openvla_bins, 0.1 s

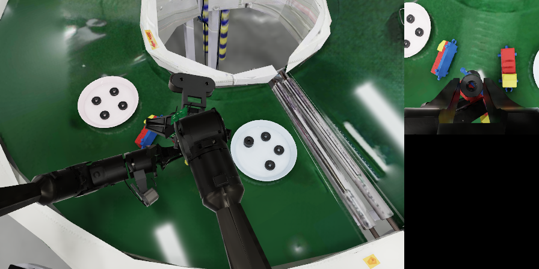R -38 -16 630, -15 -6 99, 98 13 16, 27. L -35 34 670, 93 -26 26, 19 -29 -94, 31. Camera 748, -1 -43 -90

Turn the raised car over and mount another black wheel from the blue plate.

128 128 128 128 128 128 0 128 128 128 128 128 128 0
